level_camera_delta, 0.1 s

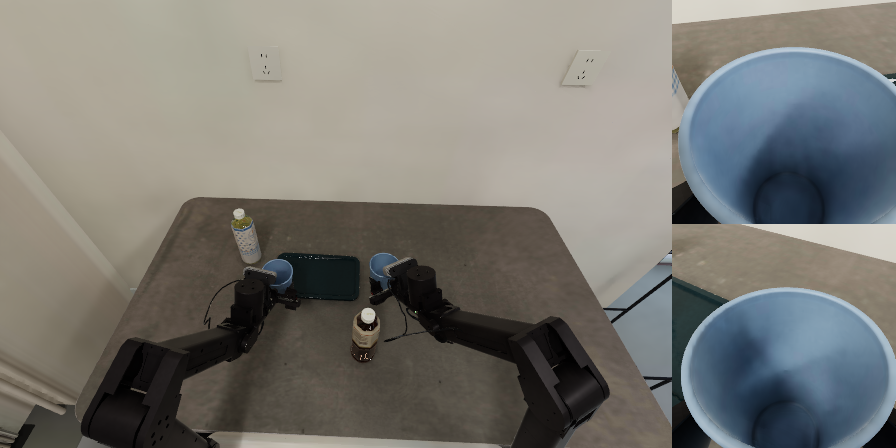R 134 738 499, -40 47 79, 89 1 45, 73. L -152 744 478, 23 46 86, 97 0 -26, 71. Camera 840, 0 73 68, 100 0 0

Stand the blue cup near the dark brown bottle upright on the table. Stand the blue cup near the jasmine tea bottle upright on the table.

R525500485500506500459 L487503482499500501459
